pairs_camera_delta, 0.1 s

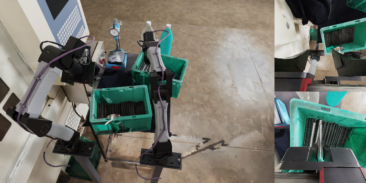R 87 -173 1170, 13 5 99, 98 12 -14, 10. L -257 -39 862, 4 17 98, 99 9 -5, 87. Camera 956, 0 -62 -79

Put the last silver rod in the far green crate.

R: position x=+8 y=-21 z=-22 rotation rx=+8.0 ry=+5.7 rz=+6.6 grip=-10 | L: position x=+0 y=+0 z=+0
